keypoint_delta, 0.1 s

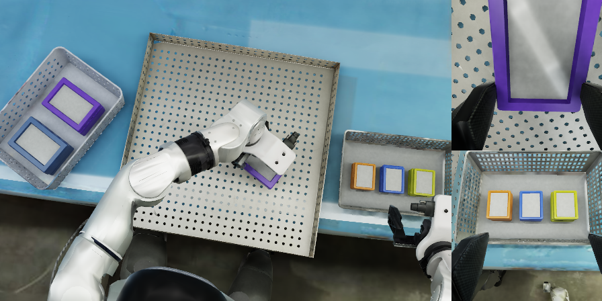R 330 827 54, 4 78 62, 100 3 -9, 85. L 52 915 177, 10 99 -8, -62 0 -78, 65. Camera 966, 0 98 19, 100 0 0

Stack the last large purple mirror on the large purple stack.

R500500500495499501504500500 L499499501512499512493499491
